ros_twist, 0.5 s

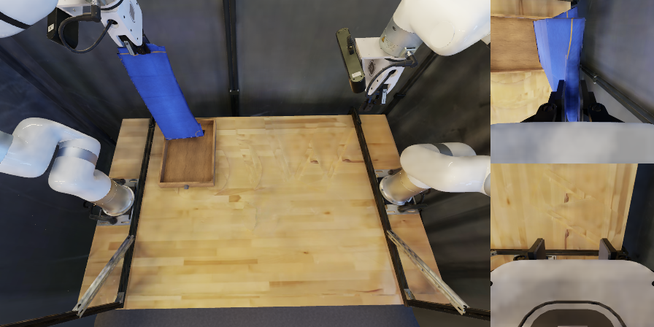R 161 -290 367, 0 0 -100, 100 0 0, 65. L 249 296 490, 31 1 -95, 95 3 31, 12. Camera -281 56 890, 43 -1 -90, -4 -100 -1

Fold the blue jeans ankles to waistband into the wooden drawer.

right_twist: {linear: {x: 0.000, y: 0.000, z: 0.000}, angular: {x: 0.00, y: 0.00, z: 0.00}}
right_gripper: {position: 0.066}
left_twist: {linear: {x: -0.008, y: 0.002, z: -0.006}, angular: {x: 0.00, y: 0.00, z: 0.00}}
left_gripper: {position: 0.000}
